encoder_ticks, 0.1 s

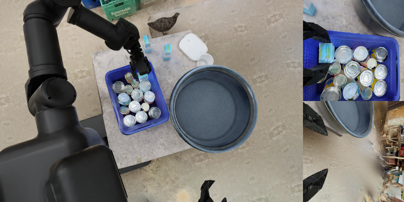R joints 7 -8 -19 -116 12 46 41, 482 -348 205, 78 19 -59, 25 -97 1, 94. L joints 133 93 92 -108 15 8 -39, 278 359 128, 2 -35 -94, -100 -4 -1, 56. Camera 239 81 1113, 4 11 -99, 95 -30 1
2129,1960,1833,733,2181,2577,2514,94,3566,3106,3099,819,2222,2135,1599,56

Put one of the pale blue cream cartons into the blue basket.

2129,1960,1833,733,2181,2577,2514,95,3570,3112,3095,827,2221,2134,1603,21
